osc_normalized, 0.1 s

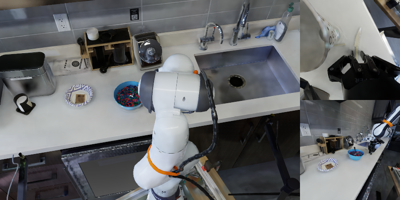R 354 -248 14, 0 0 -100, -57 82 0, 33. Camera -343 236 1197, 54 -27 -80, -45 -90 0

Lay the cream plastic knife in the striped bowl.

[0.000, 0.003, -0.004, 0.000, 0.000, 0.000, 0.23]
